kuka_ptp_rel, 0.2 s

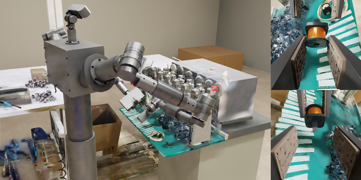R joints 140 -71 -151 -99 23 32 4, 414 -11 111, 47 70 -54, 84 -15 53, 41. L joints 64 84 -43 -94 -48 33 57, 425 42 104, 24 -77 -60, -84 14 -52, 24. Camera -563 -1214 843, 55 76 -34, 81 -59 0

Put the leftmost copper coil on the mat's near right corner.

R: PTP_REL {A1 -2.12, A2 -1.02, A3 2.44, A4 1.24, A5 1.97, A6 -0.39, A7 -4.80}
R: GRIP(39.7)
L: GRIP(0.0)
